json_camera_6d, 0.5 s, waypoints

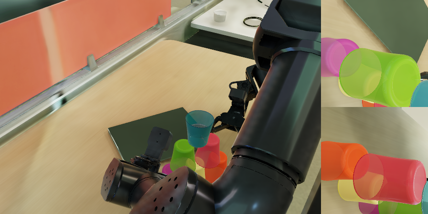R 205 136 1016, -38 89 -26, -88 -27 38, 94. L 11 211 883, 32 24 92, 89 27 -38, 94. Camera 762, 0 -81 -58
{"right": {"position": [0.205, 0.136, 1.016], "rotation": [-0.264, -0.371, -0.890, -0.885, -0.274, 0.377], "gripper": 0.094}, "left": {"position": [0.011, 0.211, 0.883], "rotation": [0.341, -0.931, 0.131, 0.886, 0.271, -0.377], "gripper": 0.094}}

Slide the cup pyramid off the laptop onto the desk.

{"done": true}
